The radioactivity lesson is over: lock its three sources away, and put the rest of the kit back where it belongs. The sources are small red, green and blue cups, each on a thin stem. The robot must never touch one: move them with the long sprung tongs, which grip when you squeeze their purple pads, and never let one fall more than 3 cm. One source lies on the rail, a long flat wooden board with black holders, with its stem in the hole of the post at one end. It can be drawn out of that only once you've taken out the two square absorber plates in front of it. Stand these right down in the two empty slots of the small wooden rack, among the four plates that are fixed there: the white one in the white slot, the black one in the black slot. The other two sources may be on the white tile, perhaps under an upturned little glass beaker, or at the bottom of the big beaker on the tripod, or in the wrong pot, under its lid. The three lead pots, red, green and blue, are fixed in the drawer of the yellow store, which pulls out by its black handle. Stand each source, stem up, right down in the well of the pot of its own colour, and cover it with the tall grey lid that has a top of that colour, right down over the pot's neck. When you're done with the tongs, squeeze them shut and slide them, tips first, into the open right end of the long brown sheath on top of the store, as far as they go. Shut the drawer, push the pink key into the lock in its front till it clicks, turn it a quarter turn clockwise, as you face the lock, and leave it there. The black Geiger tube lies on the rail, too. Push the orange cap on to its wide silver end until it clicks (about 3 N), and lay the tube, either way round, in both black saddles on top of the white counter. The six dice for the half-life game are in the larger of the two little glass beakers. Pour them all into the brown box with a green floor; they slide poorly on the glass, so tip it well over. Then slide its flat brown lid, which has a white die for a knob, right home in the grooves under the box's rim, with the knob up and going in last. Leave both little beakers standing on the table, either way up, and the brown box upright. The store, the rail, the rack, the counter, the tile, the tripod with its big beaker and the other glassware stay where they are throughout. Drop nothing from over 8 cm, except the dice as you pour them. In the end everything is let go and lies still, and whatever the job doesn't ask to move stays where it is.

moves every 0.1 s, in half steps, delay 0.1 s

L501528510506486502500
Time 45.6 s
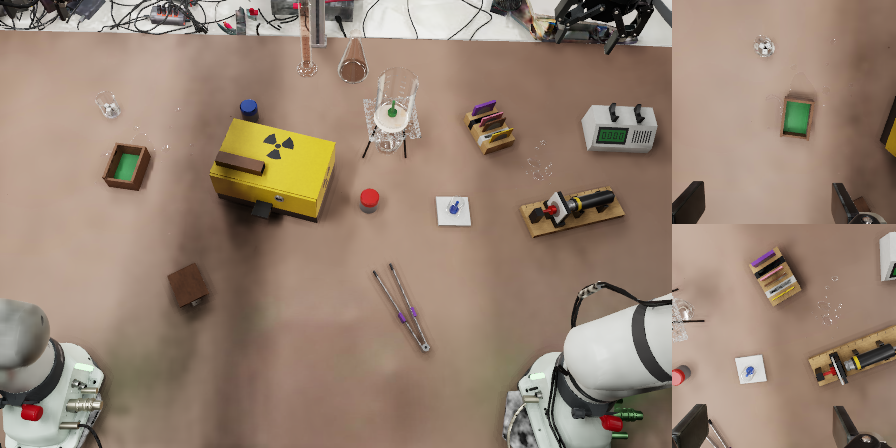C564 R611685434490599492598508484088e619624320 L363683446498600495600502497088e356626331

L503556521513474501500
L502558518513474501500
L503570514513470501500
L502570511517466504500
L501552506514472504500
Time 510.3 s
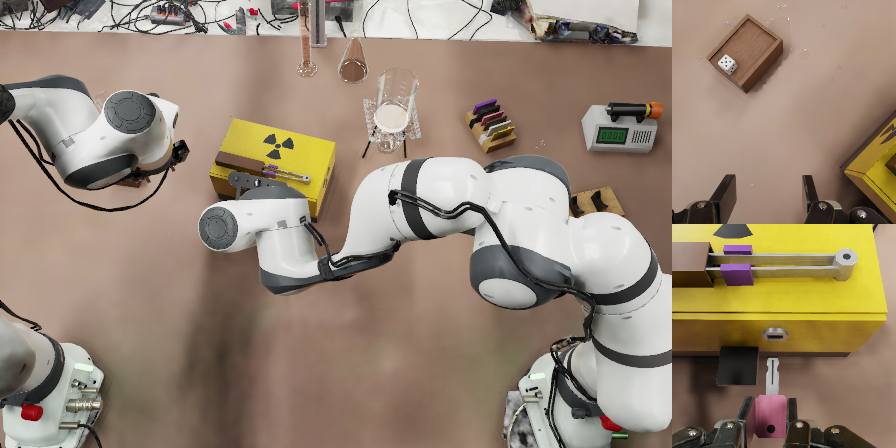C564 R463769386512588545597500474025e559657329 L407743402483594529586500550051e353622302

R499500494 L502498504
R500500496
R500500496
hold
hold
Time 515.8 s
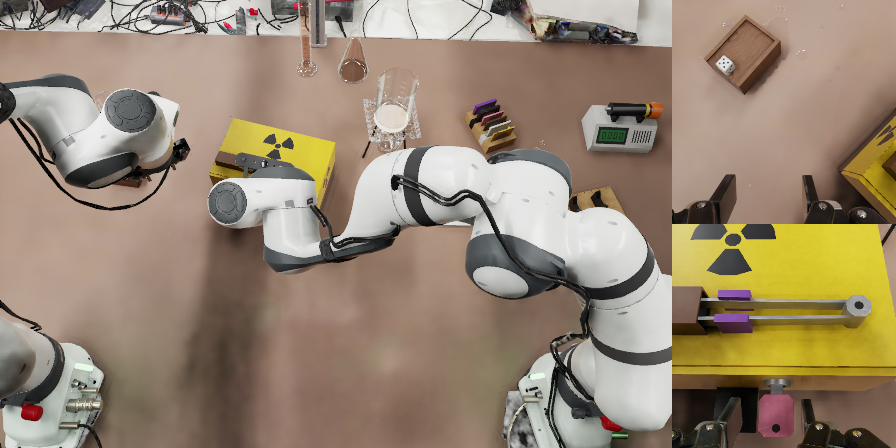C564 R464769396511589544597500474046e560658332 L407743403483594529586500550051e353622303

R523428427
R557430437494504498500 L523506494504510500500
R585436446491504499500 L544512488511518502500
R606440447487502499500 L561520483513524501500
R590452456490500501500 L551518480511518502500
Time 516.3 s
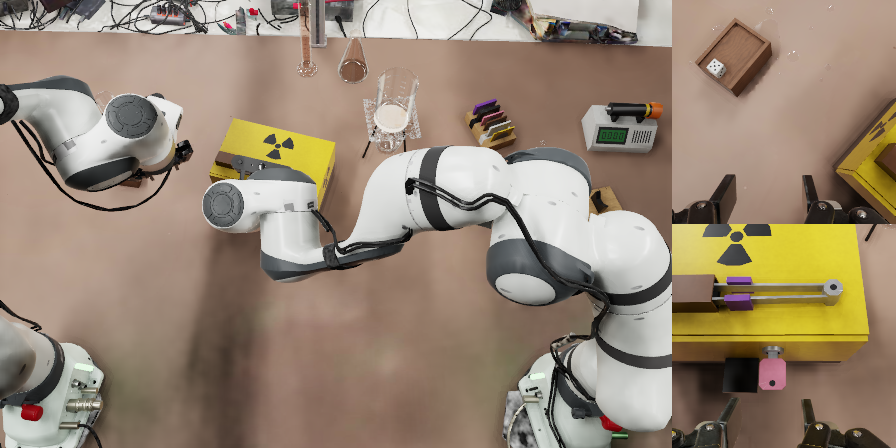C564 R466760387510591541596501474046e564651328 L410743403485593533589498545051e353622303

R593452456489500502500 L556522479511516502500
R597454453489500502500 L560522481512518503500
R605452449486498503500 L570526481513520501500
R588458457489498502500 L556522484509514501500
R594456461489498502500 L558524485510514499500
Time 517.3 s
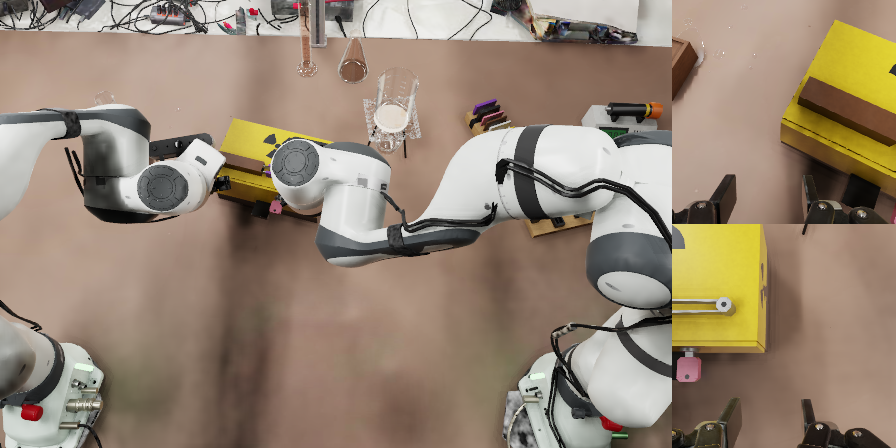C564 R491746381507596526597500474046e587632320 L429749396495586550598496517051e359622306

R611468484492494502500 L574522493514520500500
R591474485494496501500 L563520495510514499500
R595474493497496501500 L565522495510514499500
R598476499497496501500 L570522495511518498500
R608478506496494502500 L578524493513520499500
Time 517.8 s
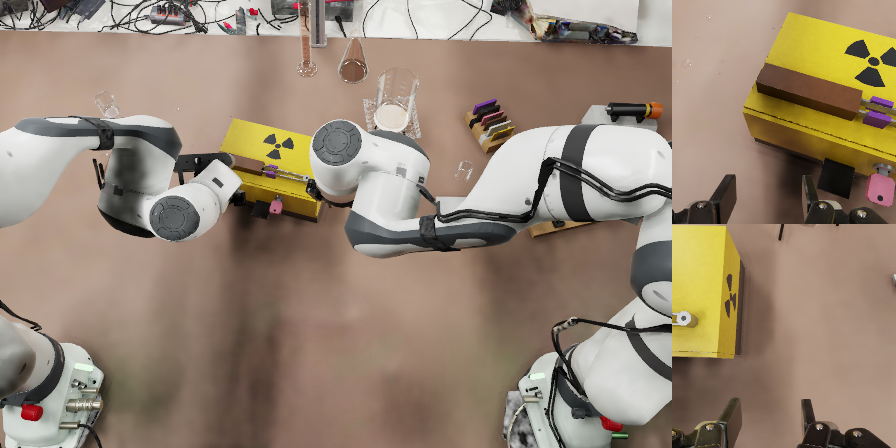C564 R505742382506597522597500477046e597627315 L438752393501582558600497503051e364623310

R589482503 L564522494508514498500
R591482507499496502505 L568522491508514498500
R593484508500494500505 L571522494511518498500
R601486513497492501500 L579522492516520498500
R582488506 L566520493511514498500
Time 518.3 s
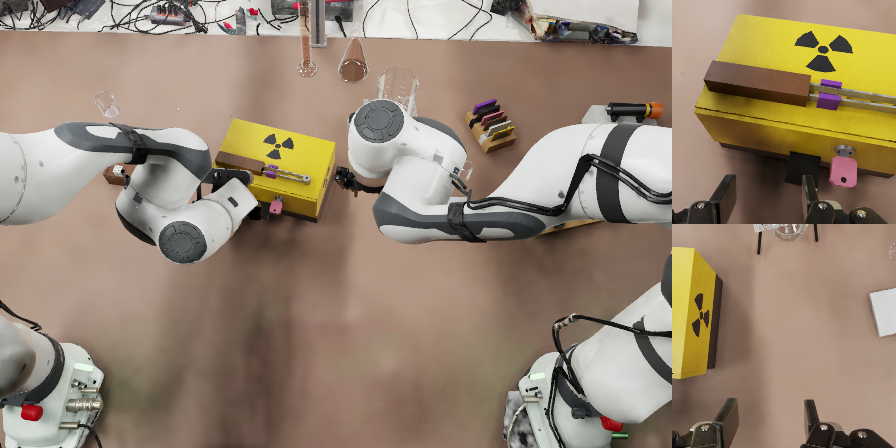C564 R518739388504598520598500480050e604624311 L448755391509577563599498488051e368624315

R587486506 L571520489513514499500
R588486507499494502500 L576520490513516499500
R596486510497494501500 L584522488516520498500
R579488503 L569518490511514498500
R582486506499494502500 L551514495507506497500
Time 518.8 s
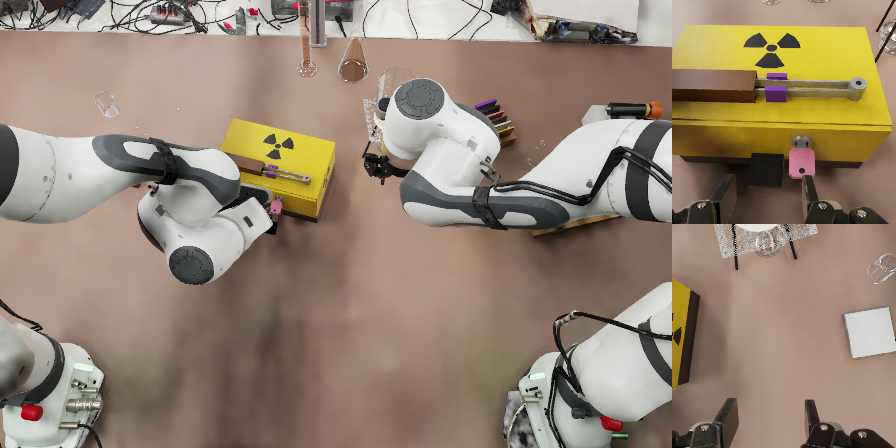C564 R532738394503598518599500484051e610623308 L458758388517572567597500475051e374626320

R582486506499494502500 L533508500
R593486510497492501500 L524502504
R577488502 L519500503
R577488502499494502500 L518498502
R580488502497494501500 L516500501
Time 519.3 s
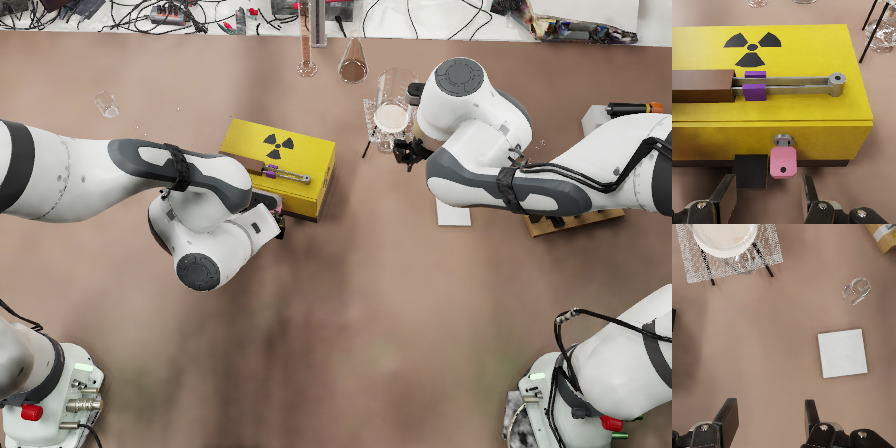C564 R545736401503599516599499488051e614622306 L462759388519571567596501472051e376627322

R588488507496494502500 L513504499
R571490501 L506504499
R575488501497494501506 L502504501
R575488501497494501506
R587488506497492501505
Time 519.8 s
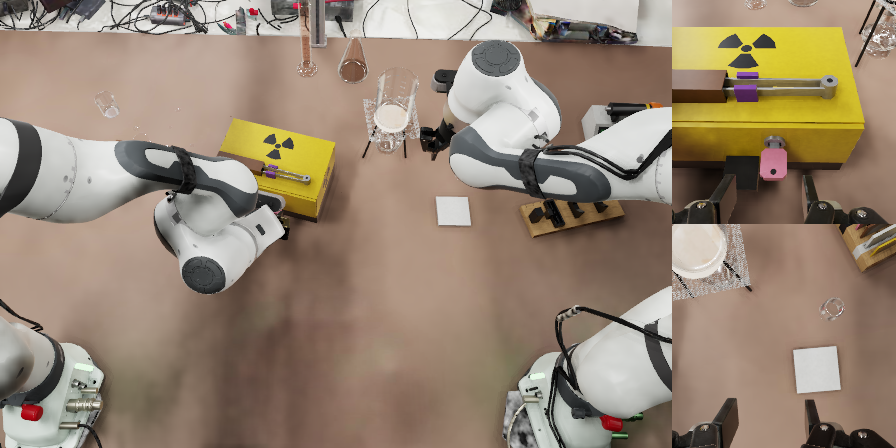C564 R558734407502599515600500491054e618622305 L464760388519571568596500473051e377627323

R569490497497494501500 L496498502
R572490496494494501500 L496498502
R573488497494494501500 L496498502
R579488499494494501500 L497498501
R567488496494496501500
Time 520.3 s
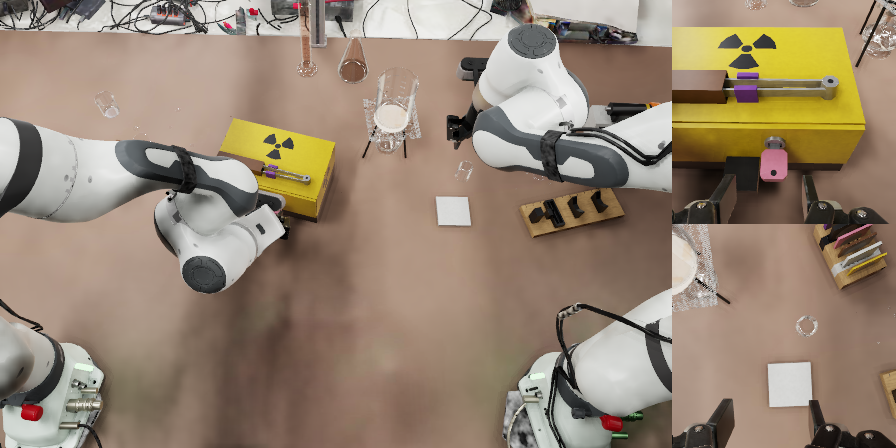C564 R571733414501599514600500496056e620622304 L464760388519571568596500474051e377627323

R558488492494496501500
R545488489494496501500
R540488490496496500500
R535486490496496500500
R529488488496498500500
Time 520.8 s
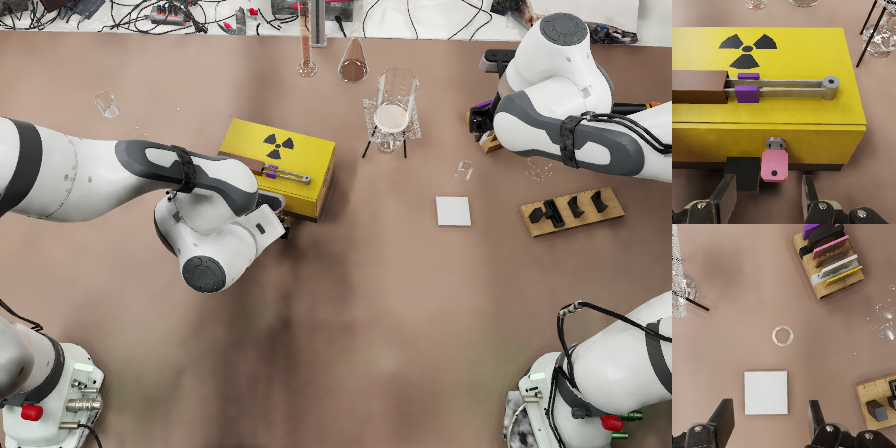C564 R582732418500599513600500498056e622622304 L464760388519571568596500474051e377627323

R524488485494498501500
R520490484494498501500
R520490484494498501500
R520492484494498498500
R517492485
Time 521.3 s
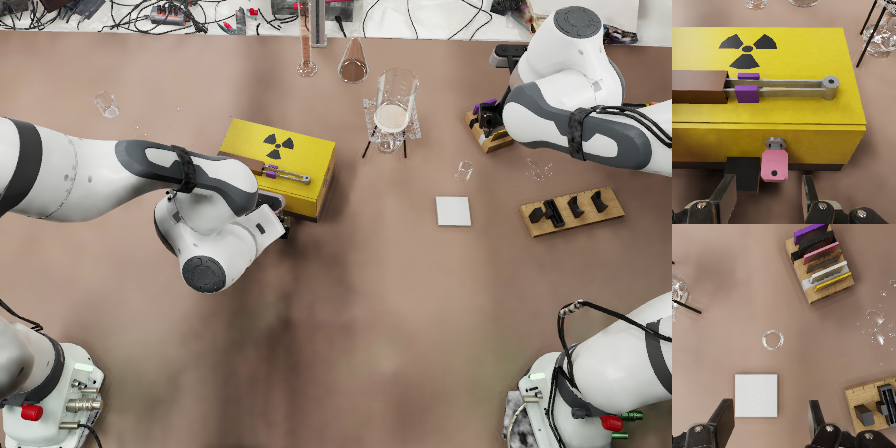C564 R587731419499599513600501500056e623622304 L464760388519571568596500474051e377627323

R511494483
R506496483
R503496481
R503498481
R502496482
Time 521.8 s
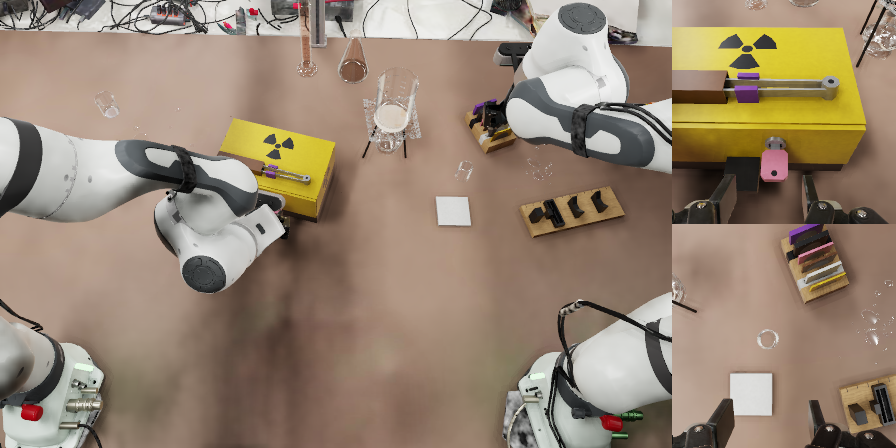C564 R588731419500599511600500500056e623622304 L464760388519571568596500474051e377627323

R500496486
R499494490
R498494492
R497498493
R496500495
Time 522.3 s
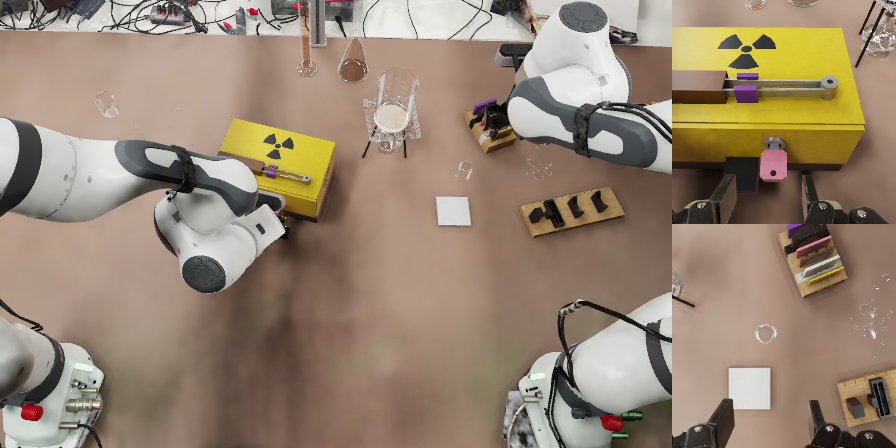C564 R589730418500599510600500500056e623622304 L464760388519571568596499473051e377627323

R498504496
R498506496
R499504497
hold
hold
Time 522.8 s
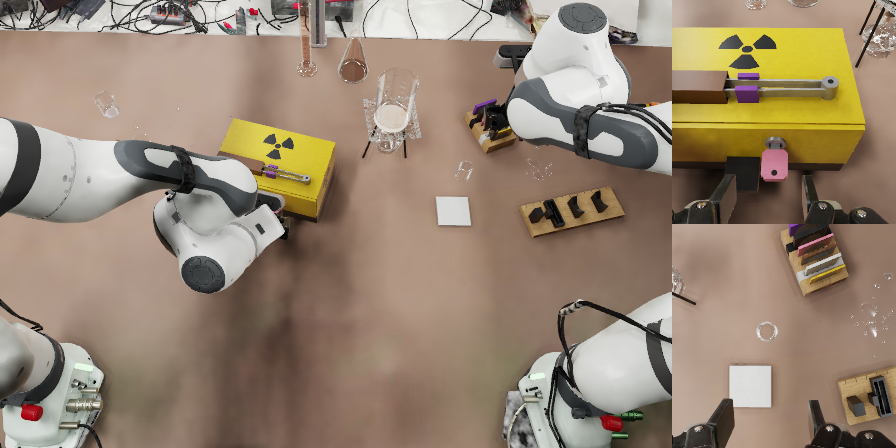C564 R588730417500600510600500500056e624622303 L464760388519571568596499473051e377627323

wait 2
L502516511
L506532523
L507532522
L511544526
L518550528
L522546529
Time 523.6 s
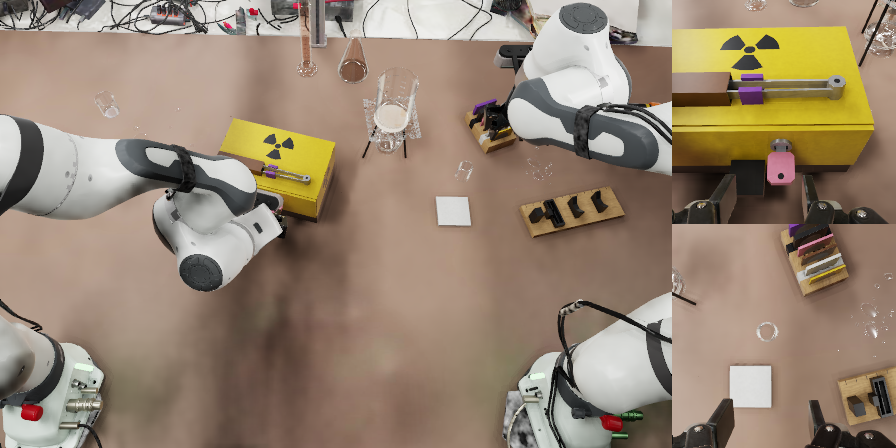C564 R588730417500599510600500500056e624622303 L462761390519570568596501472051e378628325

L523546531
L523544531
L521540530
L520534525
L518532524
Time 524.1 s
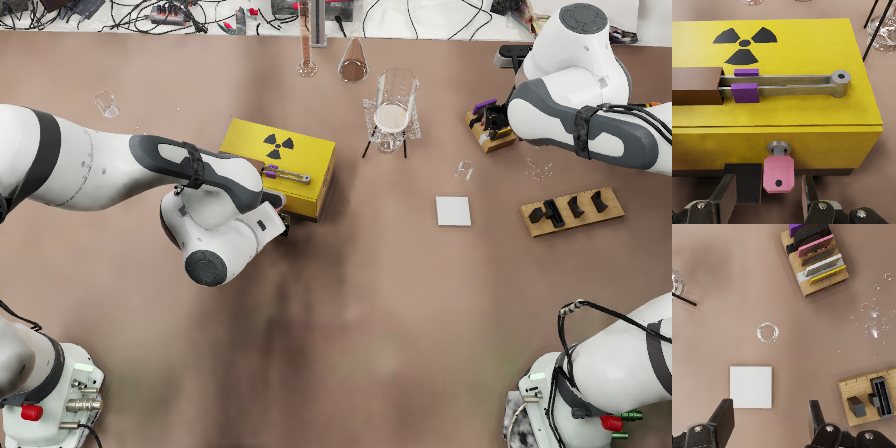C564 R588730417500599510600500500056e624622303 L464765393519571568596501472051e380630329

L517532525
L518532528
L516534527
L516532523
L515528517
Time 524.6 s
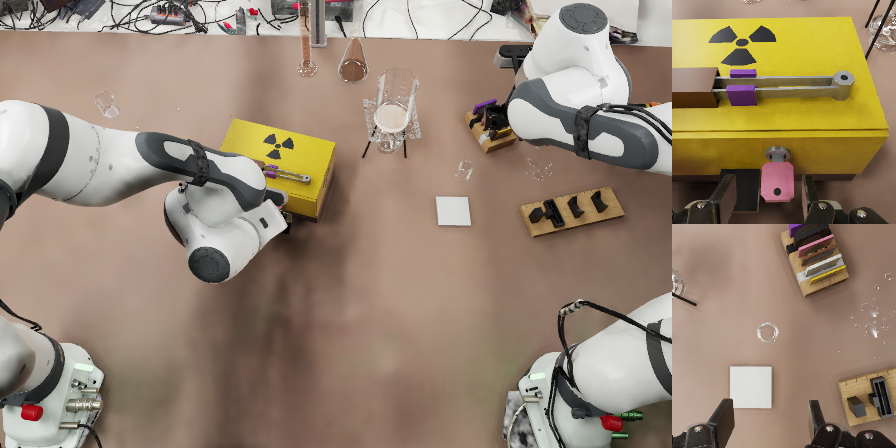C564 R588730417500599510600500500056e624622303 L464767395520571568596501472051e382631332

L515524514
L515522514
L513520513
L511520512
L510518507
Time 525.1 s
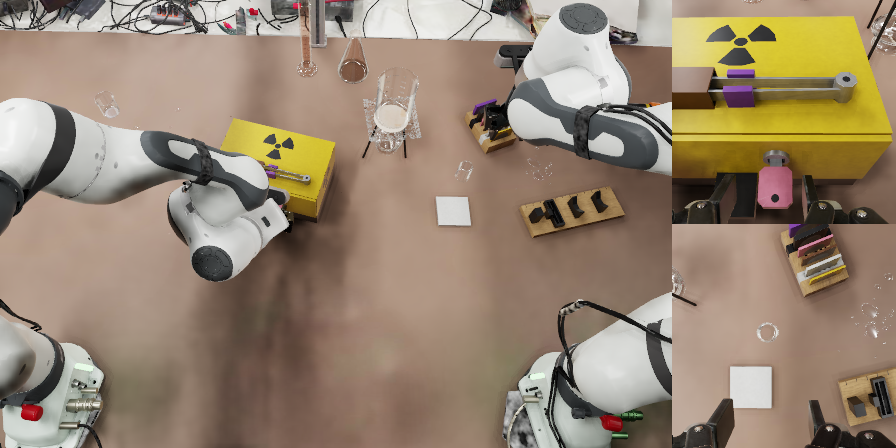C564 R588730417500599510600500500056e624622303 L465769396519571568596500473051e383632333

L508510503
L506502499
L502494497
L499492497
L496492500
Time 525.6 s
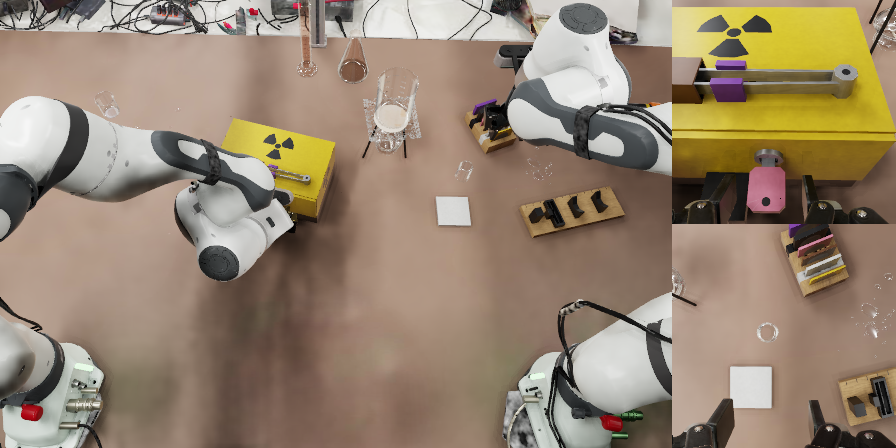C564 R588730417500599510600500500056e624622303 L467772397519571568596500473051e385634336

L494492501
L494492501
L496492500
L496492500
L496492500
L495494497
L495496497
